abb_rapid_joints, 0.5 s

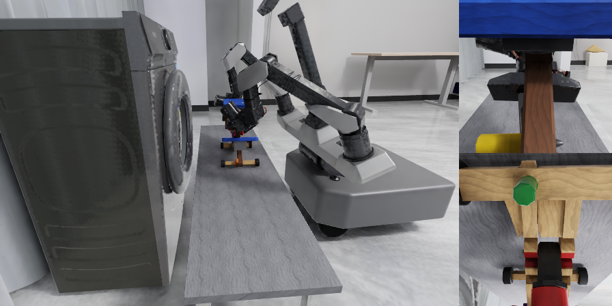R joints 7 116 -30 -34 51 106, 271 -165 413, 7 82 -57, -100 8 -1, 0. L joints -44 133 -57 -56 -42 38, 269 -98 451, -6 -96 -28, -100 6 0, 19. Camera 451 1023 770, -12 -92 -37, -99 13 -1
T_ROB_R: MoveAbsJ [6.8,116.2,-29.8,-34.4,51.2,106.4], vmax, fine, tool0;
T_ROB_R: g_MoveTo 0.0;
T_ROB_L: MoveAbsJ [-43.8,133.5,-57.1,-56.3,-41.9,38.4], vmax, fine, tool0;
T_ROB_L: g_MoveTo 19.0;

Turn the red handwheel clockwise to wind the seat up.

T_ROB_R: MoveAbsJ [8.1,116.5,-24.6,-40.1,50.4,107.8], vmax, fine, tool0;
T_ROB_L: MoveAbsJ [-43.8,133.4,-57.1,-56.1,-42.1,38.4], vmax, fine, tool0;
T_ROB_L: g_MoveTo 0.0;
